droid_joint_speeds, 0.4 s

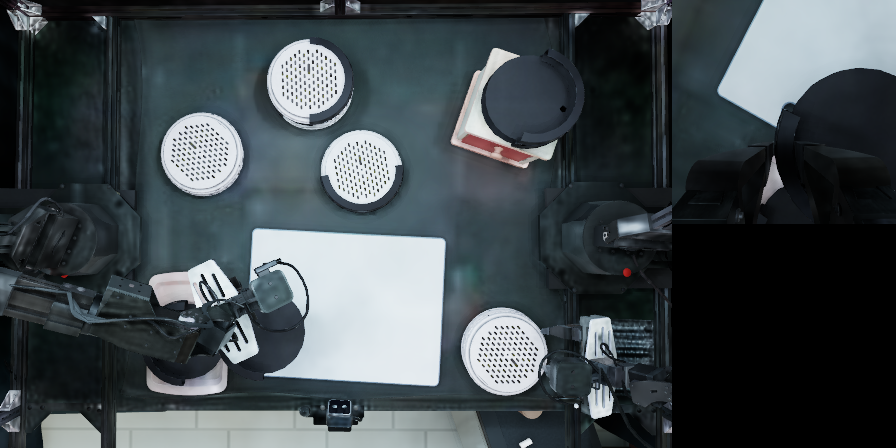R joints 85 -18 57 -32 53 107, -194 -364 61, 0 40 -91, -100 1 0, 50. L joints -22 -4 28 12 59 -55, -95 159 110, 11 -16 -98, -89 -45 -3, 16. Camera 2 -5 867, 3 1 -100, 0 -100 -1

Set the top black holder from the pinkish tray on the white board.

[0.24, 0.09, -0.03, 0.02, 0.05, 0.23, 0.18, 0.21, 0.37, -0.45, -0.05, 0.05, 0.23, 1.00]
